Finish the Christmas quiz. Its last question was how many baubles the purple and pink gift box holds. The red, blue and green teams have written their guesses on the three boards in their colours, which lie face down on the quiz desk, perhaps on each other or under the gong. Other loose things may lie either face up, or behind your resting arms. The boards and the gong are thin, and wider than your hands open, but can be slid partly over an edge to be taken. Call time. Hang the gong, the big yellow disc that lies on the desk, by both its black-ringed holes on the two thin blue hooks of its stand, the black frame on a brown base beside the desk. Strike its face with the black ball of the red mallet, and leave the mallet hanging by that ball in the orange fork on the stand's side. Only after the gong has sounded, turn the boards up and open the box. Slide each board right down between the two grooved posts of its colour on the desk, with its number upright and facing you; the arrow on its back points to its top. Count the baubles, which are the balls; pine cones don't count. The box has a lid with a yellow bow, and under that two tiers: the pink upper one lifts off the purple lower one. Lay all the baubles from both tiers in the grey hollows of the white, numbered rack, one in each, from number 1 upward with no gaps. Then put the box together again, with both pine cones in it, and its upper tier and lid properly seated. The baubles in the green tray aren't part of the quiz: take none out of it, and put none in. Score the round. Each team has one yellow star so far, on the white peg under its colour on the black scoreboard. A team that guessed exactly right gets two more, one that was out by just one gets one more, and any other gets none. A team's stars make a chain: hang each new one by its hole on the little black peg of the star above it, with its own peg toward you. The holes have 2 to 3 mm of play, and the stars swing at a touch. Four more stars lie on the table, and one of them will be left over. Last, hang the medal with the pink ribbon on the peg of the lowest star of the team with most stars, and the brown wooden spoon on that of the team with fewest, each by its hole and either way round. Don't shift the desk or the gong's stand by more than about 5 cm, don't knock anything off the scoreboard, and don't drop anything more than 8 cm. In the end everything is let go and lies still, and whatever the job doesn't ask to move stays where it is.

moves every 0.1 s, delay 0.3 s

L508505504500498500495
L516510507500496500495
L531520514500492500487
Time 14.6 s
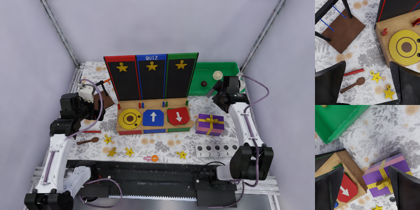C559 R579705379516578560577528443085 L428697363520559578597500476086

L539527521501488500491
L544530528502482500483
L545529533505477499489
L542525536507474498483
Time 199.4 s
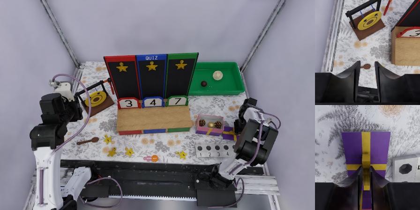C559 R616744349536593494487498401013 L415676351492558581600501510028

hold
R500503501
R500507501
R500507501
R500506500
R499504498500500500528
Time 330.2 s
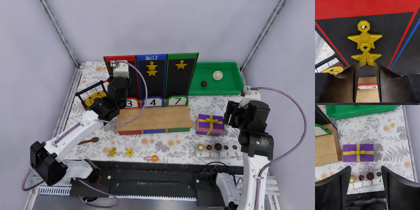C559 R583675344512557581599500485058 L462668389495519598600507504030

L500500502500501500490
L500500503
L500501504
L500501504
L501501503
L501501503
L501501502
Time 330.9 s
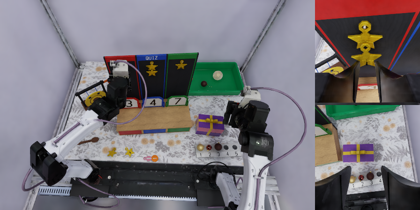C559 R583675344512557581599500485058 L462668390495519598600507504030

L501501502
L501501502
L501501502
L501501502
L501500502
L501501502
L501501502
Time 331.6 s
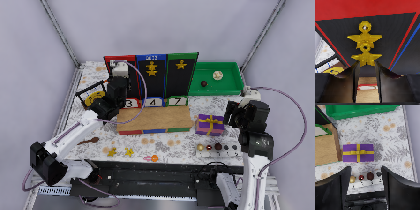C559 R583675344512557581599500485058 L462668390495519598600507503030

L502500502
L501500501
L501500501
hold
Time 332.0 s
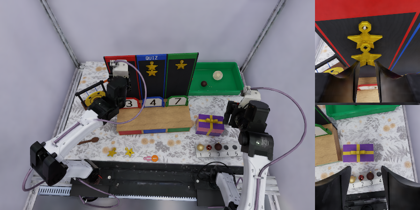C559 R583675344512557581599500485058 L462669390496519598600507503030

hold
L500500501500501499490
L500501502
L499501503
L499502503499500499490
L500502502
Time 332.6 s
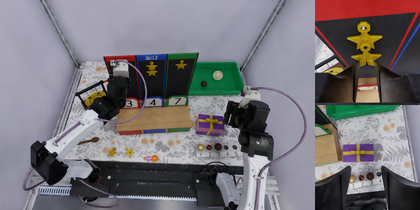C559 R583675344512557581599500485058 L462669391496519598600507503030

hold
hold
hold
L500500500499500500530
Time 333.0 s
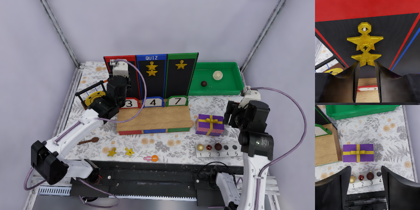C559 R583675344512557581599500485058 L462669391496519598600507502030

L500500500500500500530
L500499500500500500525
L499498500
L499498500
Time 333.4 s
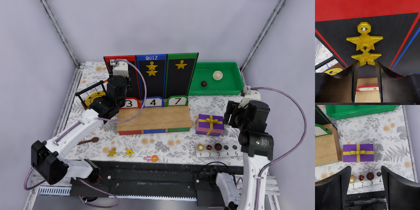C559 R583675344512557581599500485058 L462669391496520598600507502045

L499498500
L499498499
L500498499
L500498499
L500498499
L500498499
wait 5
L501497490
L501495480
L501492469
L500491462
L498501460497496499500
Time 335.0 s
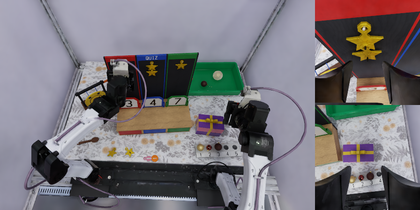C559 R583675344512557581599500485058 L462670391496520598600507502059

L496515461494493499500
L495538461485488497500
L495554460479484495500
L494570453472479491500
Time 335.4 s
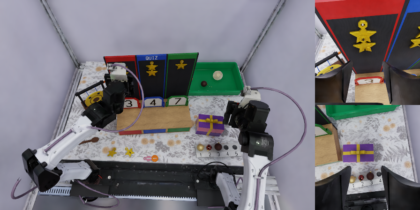C559 R583675344512557581599500485058 L463663379500518598600503500059

L493577447469475489500
L493585441466472487495
L489589436464471488495
L488587433463470487494
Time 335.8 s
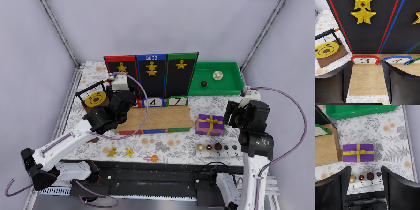C559 R583675344512557581599500485058 L465674369494536593600497508059

L490583431463470486500
L492585429462471486500
L493588427461472487500
L495584430462474488500
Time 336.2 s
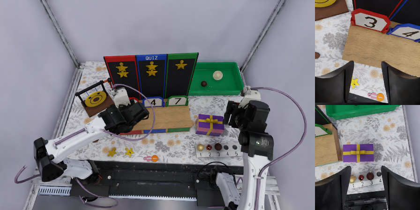C559 R583675344512557581599500485058 L466696353482566573594490532053

L499576434465475488500
L501567450473481491500
L501560465481486494500
L500548480489492497500
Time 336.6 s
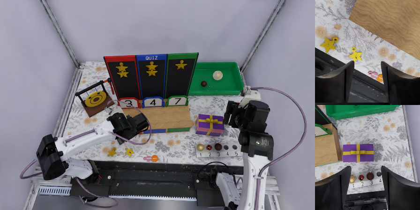C559 R583675344512557581599500485058 L465719335479589542582493557052

L498539487494495500500
L497526492496497501500
L494518493497498503500
L491513493497499504500
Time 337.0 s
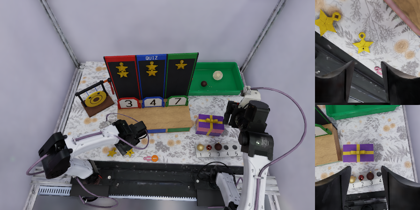C559 R583675344512557581599500485058 L466734326483596523574497567052

L488512491496499505500
L486512490496499506500
L485512489495499507500
L486511490496499506500
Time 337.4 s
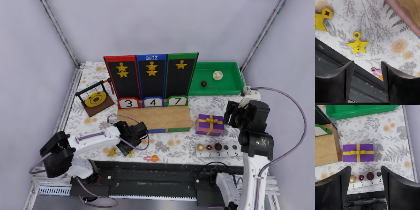C559 R583675344512557581599500485058 L468737327486596523573494568052

L490507493497499505500
L493503495498500503500
L496500497
L497499499
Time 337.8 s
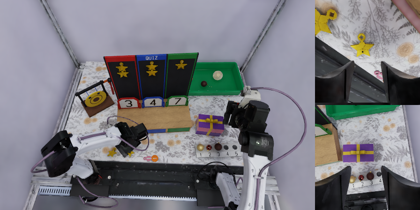C559 R583675344512557581599500485058 L466739325483596521573498569052

L498499499
hold
hold
hold
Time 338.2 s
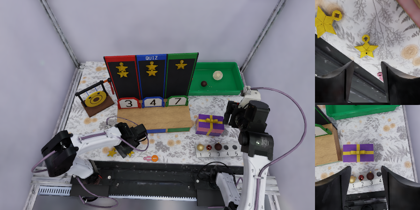C559 R583675344512557581599500485058 L465740324481596520573500569052

hold
L501505500500499500500
L501510499
L502516498500497500500
L503519499500496499500
L506518501501496498500
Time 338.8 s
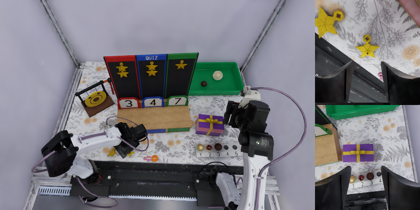C559 R583675344512557581599500485058 L464740324480596519572501569052

L508516502501496497500
L509511503502497497500
L509507503502498497500
L508504502502499497500
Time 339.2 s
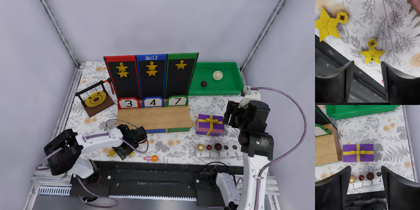C559 R583675344512557581599500485058 L463745323477596517571504571052

L506502502
L505502502
L505502502
L504501501
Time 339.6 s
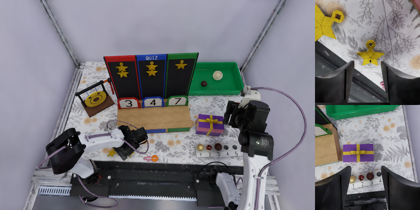C559 R583675344512557581599500485058 L464747323478596518570503571052

L503501501
hold
hold
hold
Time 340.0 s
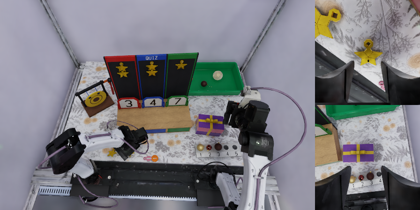C559 R583675344512557581599500485058 L465747323480596518570501572052

hold
L499502500
L499504500
L500506500
L500507500
L501505501
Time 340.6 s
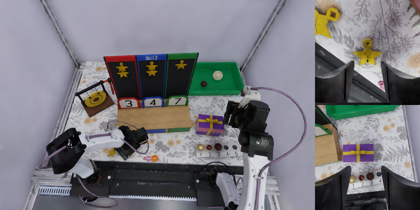C559 R583675344512557581599500485058 L465747323480596518569501572052

L501504501
L501504501
L500504500
L501504500
L500504501
L501504501
L501504501
L501504500
L501504501
L500504501
L501504500
L501504501
L500504500500500500467
L501504501500500500467
L499504499499500501476
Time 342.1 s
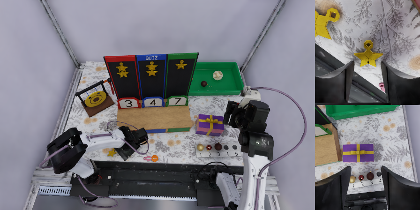C559 R583675344512557581599500485058 L465748323479596518569501572052

L497503498499500501489
L497503498499500501489
L497503498499500501489
L497493498
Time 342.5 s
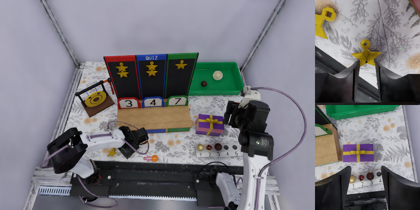C559 R583675344512557581599500485058 L466748324481596519569499572031

L497483498
L497469499500501502490
L497455500
L500443513509505503490
L498438522516509506490
L492438530523513512490
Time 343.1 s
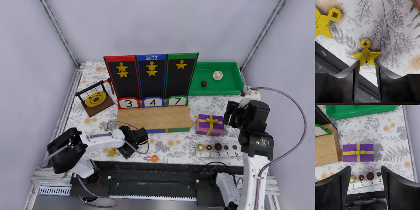C559 R583675344512557581599500485058 L465746323478596517569502572031

L486438537527515516490
L484436542530516518490
L483432545533517519490
L484429547534517519490
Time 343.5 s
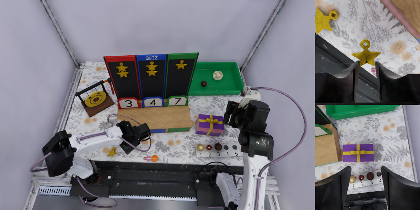C559 R583675344512557581599500485058 L468732328478593530574495568031

L484427548535518519490
L485426548536517519490
L486424548536518519490
L490421549537518518490
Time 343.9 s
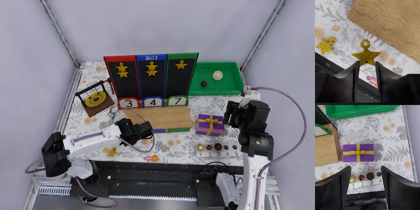C559 R583675344512557581599500485058 L466716340473576559585490552031

L493418550538517516490
L493418550539516516490
L490421548538514517490
L490421547537512517490
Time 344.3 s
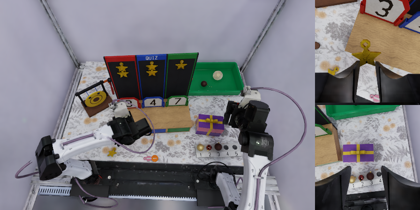C559 R583675344512557581599500485058 L464703349477557579594491534031

L493418546537512516490
L494427544532509512490
L493437542527507508490
L495450540521505503490
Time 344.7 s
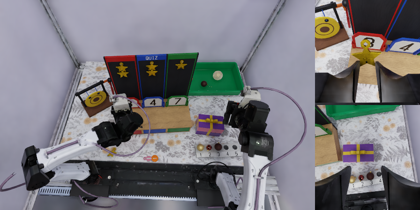C559 R583675344512557581599500485058 L464690361487530595599496514031

L498463536515504500490
L502475531511504499490
L502483526508503498490
L502480516507503497490
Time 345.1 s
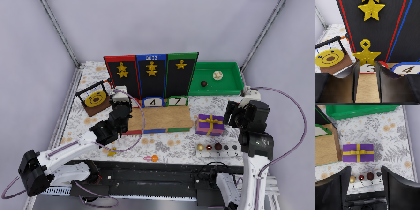C559 R583675344512557581599500485058 L461679373490510599599503510031

L501478509507502496490
L501476504507502496490
L500476503507501496490
L499477503507501496490
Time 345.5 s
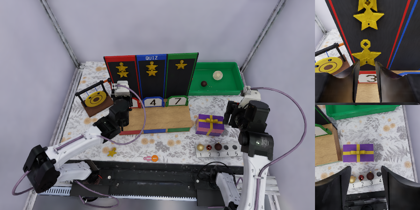C559 R583675344512557581599500485058 L461680380491508599600505508031

L498477503507500496490
L498479502506500496490
L498482501505500497490
L499485500504500498490
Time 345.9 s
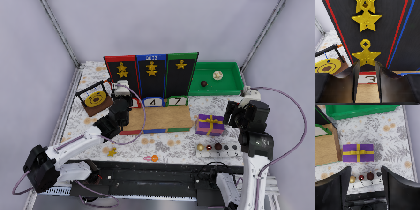C559 R583675344512557581599500485058 L462680380493507600600505507031

L499487500503500498490
L499490500
L499496500
hold
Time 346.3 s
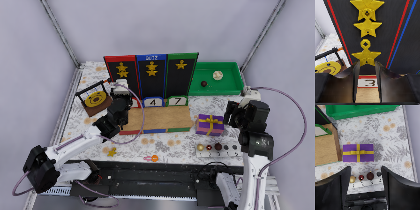C559 R583675344512557581599500485058 L462676381493503600600503507031

L500504500
L501504500
L500504500
L500504500
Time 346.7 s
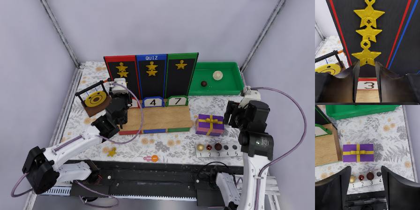C559 R583675344512557581599500485058 L462674381493501600600501507031

L501504500
L501504500
L500504500
L500504500
L501505503498501501490
L502506507498502501490
L503507510497502501490
L504507513497502502490
L505505510498502501490
L505502506
L503500503
L503499502
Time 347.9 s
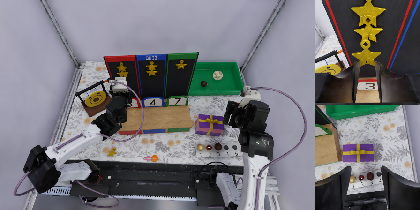C559 R583675344512557581599500485058 L461676383494504600600503506031

L502499502
L502499502
L501499502
L501499502
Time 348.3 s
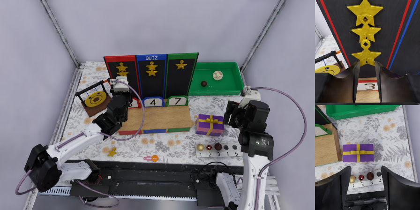C559 R583675344512557581599500485058 L462676384495504600600503505031

L501498501
hold
hold
hold
L499500502
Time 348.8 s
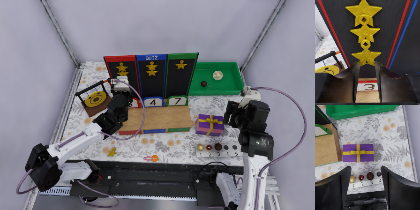C559 R583675344512557581599500485058 L463676384495504600600503505031

L499500504
L499500507
L500499508
L501498505
L501497503
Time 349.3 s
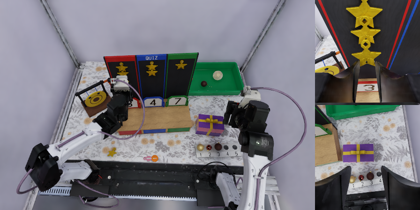C559 R583675344512557581599500485058 L462676385495504600600503505031

L501497501
L500497500
L500498500
L500498500
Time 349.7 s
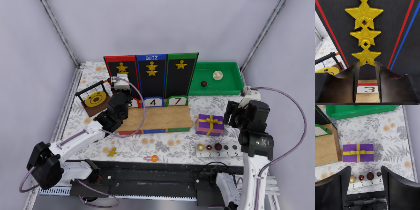C559 R583675344512557581599500485058 L462676387495505600600504505031

L500498500
L500498500
hold
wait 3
L499500501
